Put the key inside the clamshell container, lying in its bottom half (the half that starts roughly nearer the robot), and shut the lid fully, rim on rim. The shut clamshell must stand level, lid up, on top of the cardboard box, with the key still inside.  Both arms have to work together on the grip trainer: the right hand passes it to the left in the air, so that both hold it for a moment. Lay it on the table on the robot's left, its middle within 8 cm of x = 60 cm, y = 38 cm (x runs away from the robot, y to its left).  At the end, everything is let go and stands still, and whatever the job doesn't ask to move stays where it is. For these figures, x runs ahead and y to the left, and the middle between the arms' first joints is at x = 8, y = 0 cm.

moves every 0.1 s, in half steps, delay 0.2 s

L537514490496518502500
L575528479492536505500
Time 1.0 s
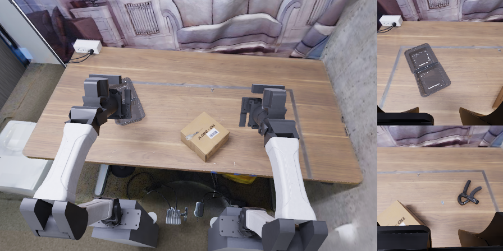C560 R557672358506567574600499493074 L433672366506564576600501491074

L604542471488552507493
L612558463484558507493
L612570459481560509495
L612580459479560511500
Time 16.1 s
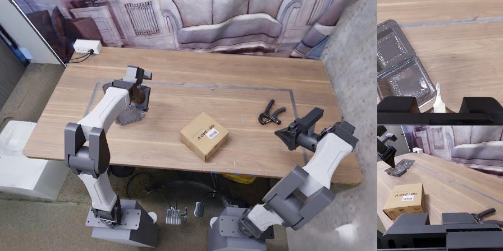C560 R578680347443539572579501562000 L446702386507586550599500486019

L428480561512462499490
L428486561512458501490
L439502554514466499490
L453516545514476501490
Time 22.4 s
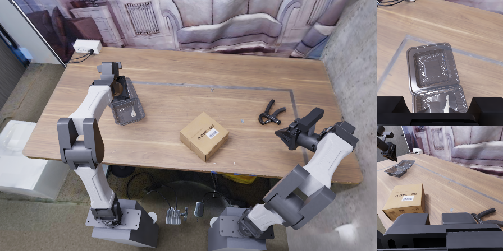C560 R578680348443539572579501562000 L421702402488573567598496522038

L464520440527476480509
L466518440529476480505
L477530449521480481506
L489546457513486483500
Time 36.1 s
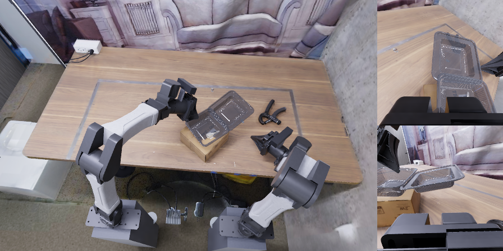C560 R566712360439515578578499562000 L507697375579552533552471420001

R483514489494498504500
R483514489494498504500
R483514489494498504500
R483514489494498504500
R483514489494498504500
R483514489494498504500
R487512491494498504500
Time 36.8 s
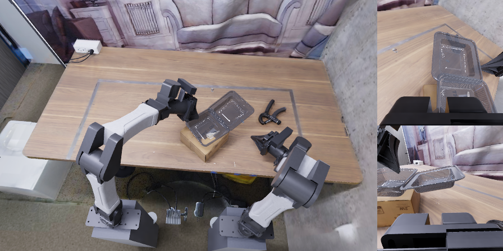C560 R566712360439515578578499562000 L507698375579552533552471420001

R494506494
R496504496
hold
hold
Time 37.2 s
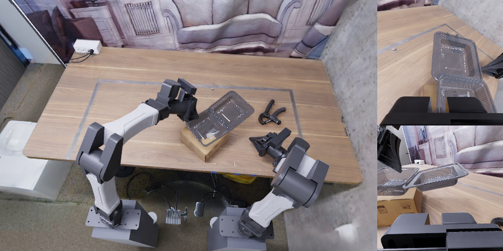C560 R564714359438515577578502563000 L507698375579552533552471420001

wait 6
R484500525
R465500550
R465502550
R472500556494506504500
R477492572498508502500
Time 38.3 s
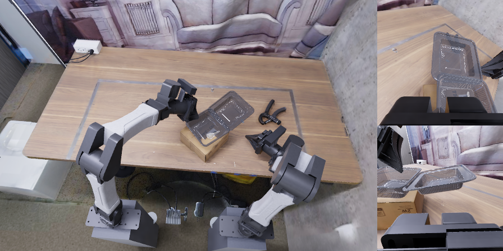C560 R557715363435515574575501566000 L508698375579552533552471420001

R483488569502508500500
R487476569502508500500
R491464569502508500500
R500434560504506498500
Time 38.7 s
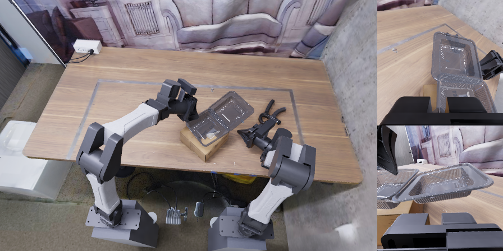C560 R552716370435516574576503565000 L508698375579552533552471420001

R511414543504506498500
R520388531510506495500
R520362533520502493500
R514356529520496493500
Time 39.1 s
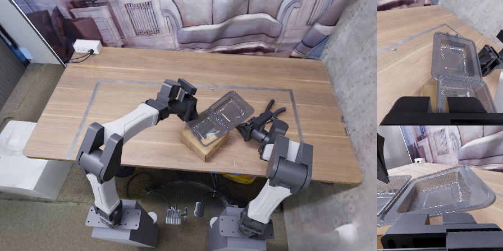C560 R550712375436520574577510564000 L508698375579552533552471420001

R503364522518490495500
R489366513520482495500
R476366504522478495500
R461370493524474492500
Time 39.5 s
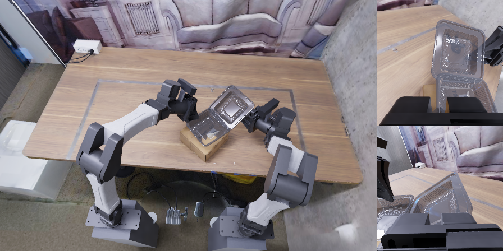C560 R551696378434521573575511565000 L507698375579552533552471420001

R447372485524472492500
R436384476524472492500
R432394470524474494500
R444414474522480495500
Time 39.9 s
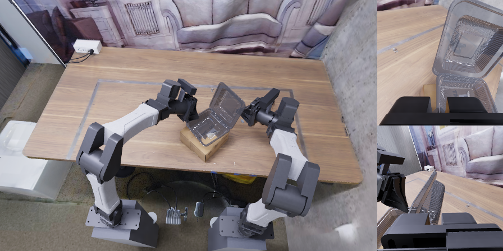C560 R545684376428520566569511572000 L507698375579552533553471420001

R459430479520486497500
R473444486518492497500
R479452487516496497500
R481458487514496497500
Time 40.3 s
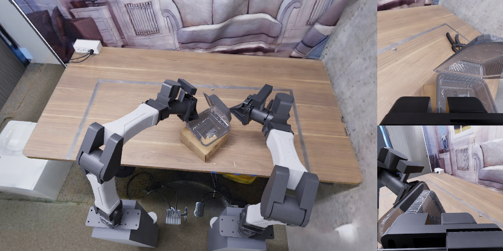C560 R536677371422519560562508578000 L507698375579552533553471420001

R483466487510498499500
R485472487508500499500
R485476487506500500500
R489476491508500499500
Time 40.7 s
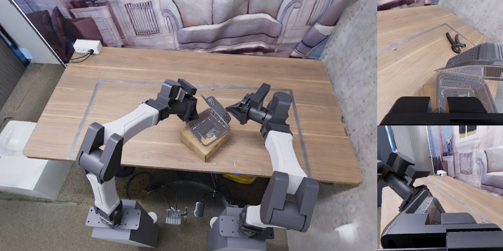C560 R533674370421517559560505580000 L507698375579552533552471420001

R496478494508500497500
R500480496506502498500
R500480496508502497500
R500480496508502497500
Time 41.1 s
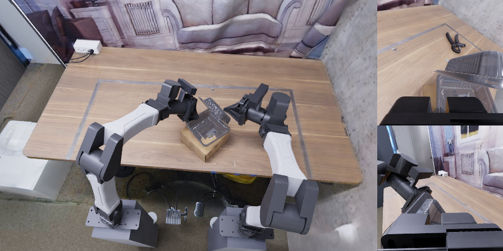C560 R531673369421517558560505580000 L508698375579552533552471420001

R500478496508502499500
R502480496508500499500
R500480496508500499500
R500480496508500497500
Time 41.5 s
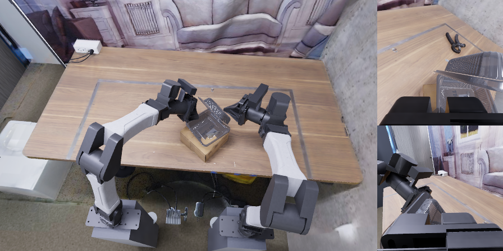C560 R531673369421517559560505580000 L508698375579552533552471420001

R500480496508500497500
R500480496508500497500
R502480496508500499500
R500480496508500499500
R500480496508500499500
R500480496506500498500
R500480496506500498500
R502480496508500497500
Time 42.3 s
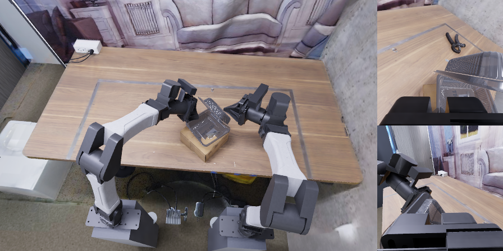C560 R531673369421517559560505580000 L508698375579552533552471420001

R502476498510500497500
R500476498510500497500
R502476498510500497500
R502476498510500497500
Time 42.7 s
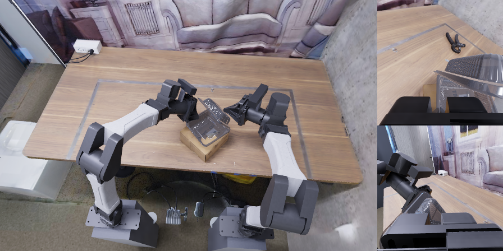C560 R531674369421518559560506580000 L508698375579552533552471420001

R502476498510500497500
R502476498510500497500
R502476498510500497500
R502478498510500497500
R502484500508500499500
R502490502
R502496502
hold
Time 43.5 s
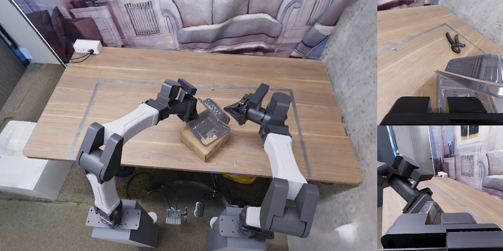C560 R531671368421516559560502580000 L508698375579552533552471420001

hold
L500500502500500500540
L500500502500500500540
L500500502500500500540
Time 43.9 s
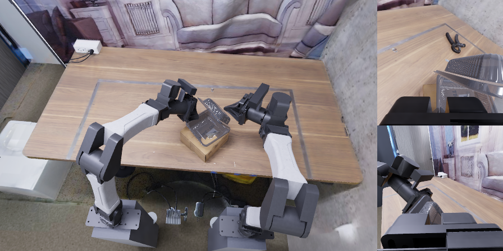C560 R531671369421516559560502580000 L508698375579552533552471420009

L500500502498498500521
hold
hold
hold
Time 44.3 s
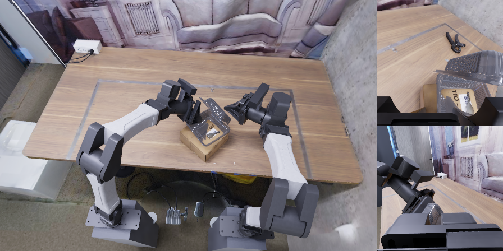C560 R531671369421515559560501580000 L507698375579552532552471420051

hold
L500496502
L494474506
L491450513
L489424521504500496500
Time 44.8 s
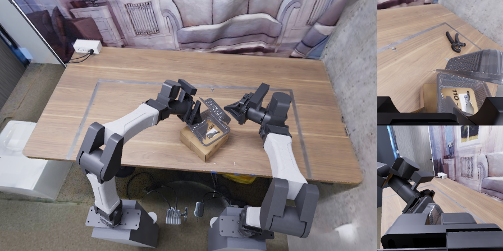C560 R531671369421515559560502580000 L507699374578554531552470420051

L490408527510500493500
L471418520510500493500
L457428511510500495500
L435436494510502495500
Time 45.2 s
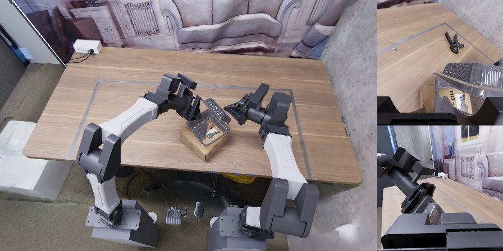C560 R531671368421515559560502580000 L506692375578555530553469421051

L425426485514502493500
L443428486515504491500
R479504485 L442450476520504501500
R458510473 L438478468525506512500
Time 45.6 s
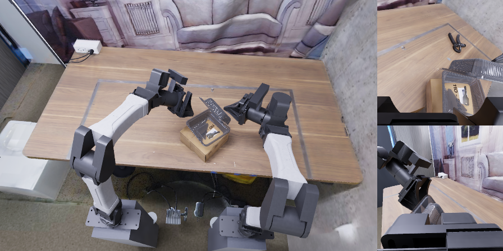C560 R531671368421515559560502580000 L497686376577555532554468422051

R445518464 L423488463527504520500
R448524467 L416480471536502522500
R456538473496508498500 L412476478538502524500
R462544478494510498500 L414480480536500524500
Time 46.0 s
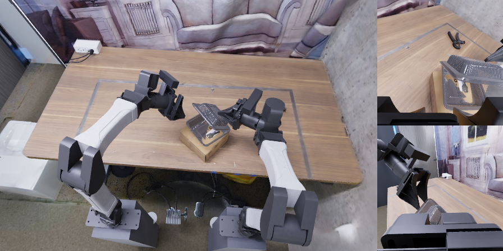C560 R522673362418514556557500582000 L487683370575556535553480418051

R477534489494510498500 L435486486529500520500
R488532497496512498500 L459492493519500513500
R492528503500510498500 L476496496513500507500
R492528501498508498500 L480498495506498506500
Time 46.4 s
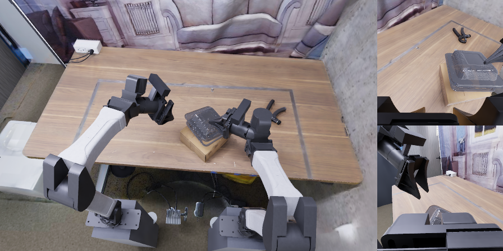C560 R517679358418515556557502582000 L478681368571557541553495416051

R496528504498508498500 L482496495506498504500
R501526508498508498500 L484490497506498502500
R501528510498508498500 L484490497506498502500
R501524510496506500500 L484490497506496502500
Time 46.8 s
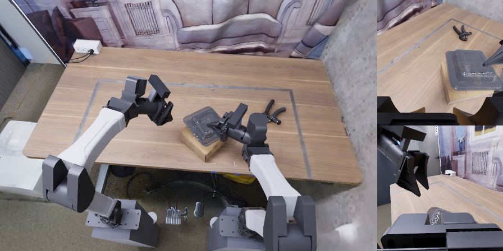C560 R515682357419515557558501582000 L478682368570558541553497415051

R501528510494506500500 L486490497506496502500
R501532508492506499500 L486490497506496502500
R501534508492506499500 L486490495
R501532510494504498500 L486490495
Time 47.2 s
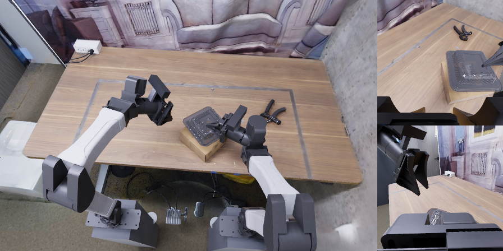C560 R515684357420514558558500581000 L477682368570559542553498415051

R503530510494506498500 L488490495
R505530508492506499500 L488490495
R504530506490506499500 L488490495
R504530506490506499500 L488490495
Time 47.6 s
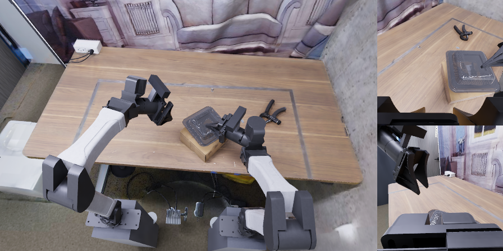C560 R514685357419513558558499581000 L477682368569559542553498415051

R504530506490506499500 L488490495
R504530506490506499500 L490490497
R504528506490506499500 L492492501
R504530506490506499500 L494498502
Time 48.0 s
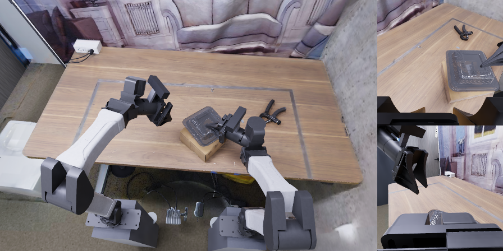C560 R514685357419512558558498581000 L476681367569558543553499415051

R504530506490506499500
R504528506490506499500
R504530506488506499500
R504528506488506499500
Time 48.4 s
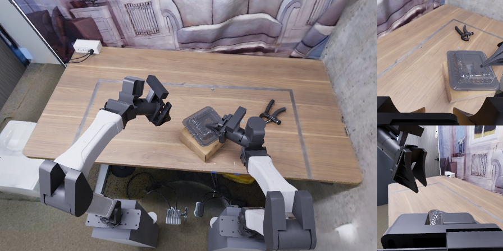C560 R514685357419512558558498581000 L476681367569558544554500416051

R504528506490506497500
R505528508490506497500
R505528508490506497500
R505528508490506499500
R504528506490506499500
R504528506490506497500
R504528506490506497500
R505528508490506499500
R504528506490506499500
R504528506490506497500
R504528506490506497500
R505528508490506499500
R505528508490506499500
R504528506490506497500
R504528506490506497500
R503490510490506497500
R501454512490506499500
R499416514494504498500
R497384520504504498500
R512368531510512497500
R526374536510520493500
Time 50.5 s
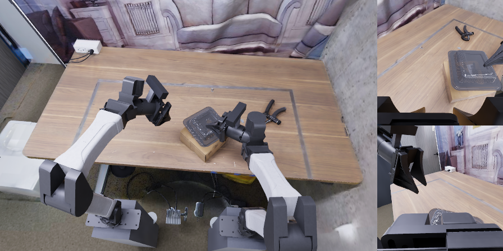C560 R514681357420519557559507581000 L475681367569558544554500416051

R570414552497542486500
R609444565489560481500
R640462579484576475500
R652468584482580471500
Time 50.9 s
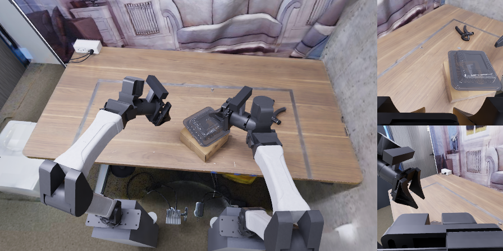C560 R518666359426524562566509575000 L475681367569558544554500416051

R654486586480582469500
R658498584478584467500
R657514578480582475500
R659524574483582483500
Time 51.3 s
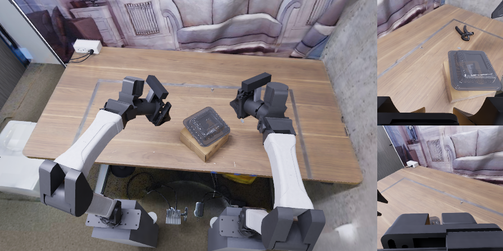C560 R538663370456541580589508545000 L475681367569558544554500416051

R655542566485582489500
R648550562486580493500
R642556561488578495500
R644556559490578497500
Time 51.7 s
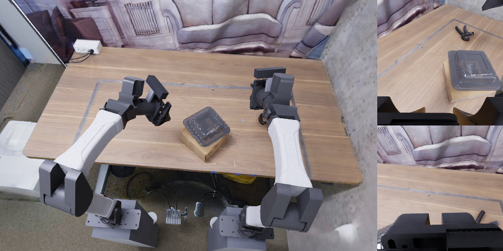C560 R559670380491553585600503508000 L475681367569558544554500416051

R636560553492578497500
R628564550492580497500
R601580537494560496521
R580592529498542496521
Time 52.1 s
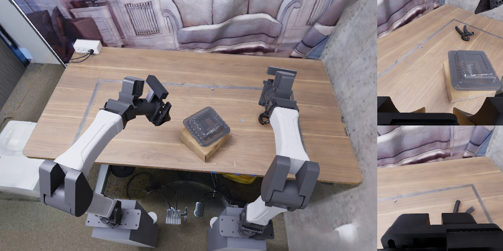C560 R580684390525560576595501469000 L475681367569558544554500416051

R555614510498526496540
R532648494492516499521
R517626485486510499511
R513584483484508501500
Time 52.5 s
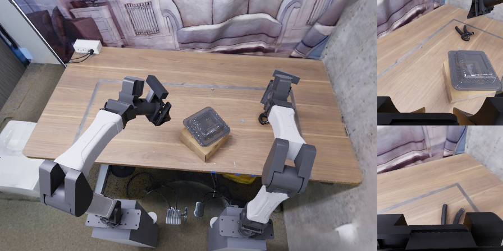C560 R588694396536555575589502455040 L475681367569558544554500416051

R516530493492508499500
R516508501498506496500
R516508501498506496500
R516508499498506496500
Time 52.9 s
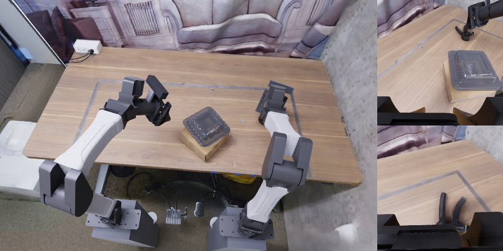C560 R588706393536560571589500454045 L475681367569558544554500416051

R516510499498506496500
R516510499498506496500
R516512497496506498500
R514514495496506498500
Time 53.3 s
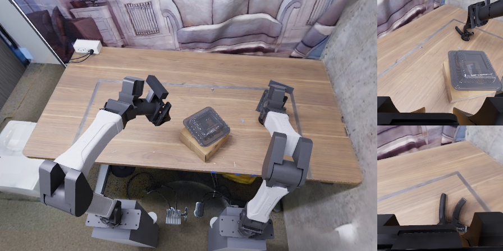C560 R588706394537559572589501454045 L475681367569558544554500416051

R516512495496506498500
R516514495496506498500
R514514495496506498500
R514514495496506498500
R514512495496506498500
R514514495496506498500
R514512495496506498500
R514514495496506498500
R514512495496506496500
R514514495496506496500
R514514495496506496500
R514514495496506498500
R514514495494506498500
R514514495494506498500
R514514495496506498500
R514514495496506498500
R514514495494506498500
R523528513494506498500
R532544530496506498500
R539556546496508498500
R544552553498506496500
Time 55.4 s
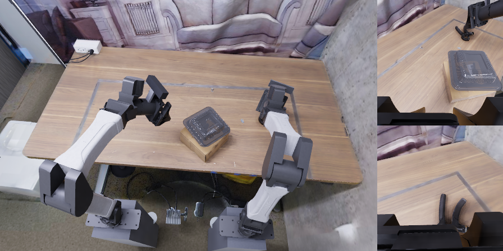C560 R589709395537560571589500454045 L475681367569558544554500416051

R542540555500506496500
R540530554502506496500
R533520540502504496500
R528520530
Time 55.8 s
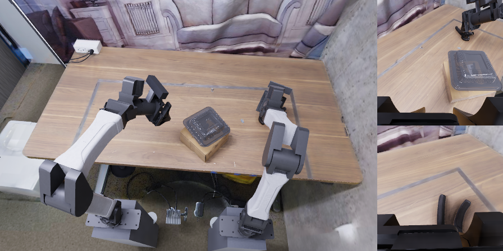C560 R593717401538561570588500452045 L475681367569558544554500416051

R526522524
R522518523
R519522519
R519520519
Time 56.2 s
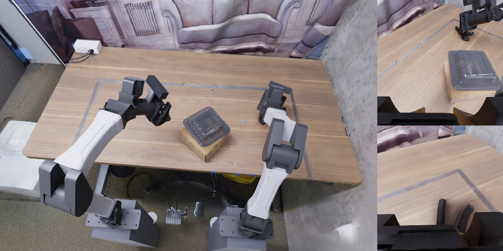C560 R595720404538560570588500452045 L475681367569558544554500416051

R519520519
R519520517
R519520517
R521520517
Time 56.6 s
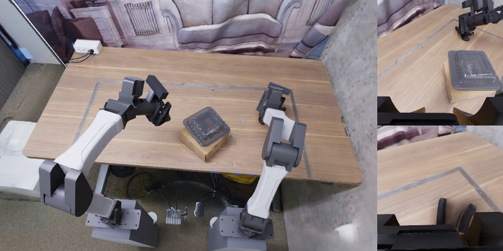C560 R595723405538560570588500452045 L475681367569558544554500416051

R519518517
R519514515
R517508515
R517506513
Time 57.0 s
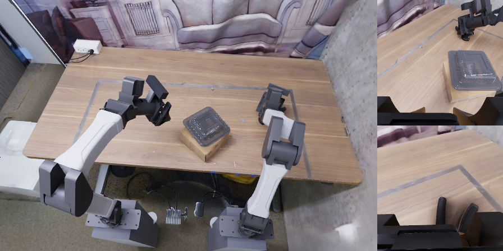C560 R595725406539560570587500451045 L475681367569558544554500416051

R517506513
R517506513
R517506513
R517506513
R517506513
R514506507
R508502503
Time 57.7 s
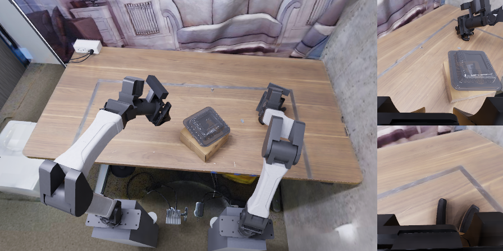C560 R596726407539560570587500451045 L475681367569558544554500416051

R506502500
R504502500
hold
hold
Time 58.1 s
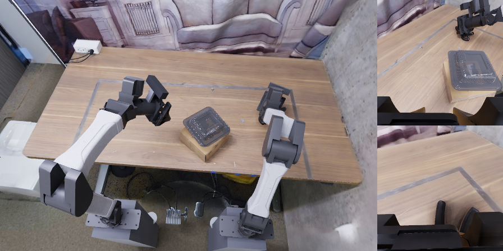C560 R597726408539560570587499451045 L475681367569558544554500416051

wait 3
R502502498498502500460
R502502498498502500460
R502500498498502500471
R500500498498502500484
R500500498500502500484
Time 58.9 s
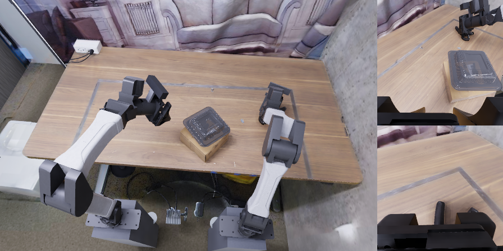C560 R598726408540560570587499451017 L475681367569558544554500416051

R500502496500502500484
R500502496
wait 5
R498502496
hold
R498502498
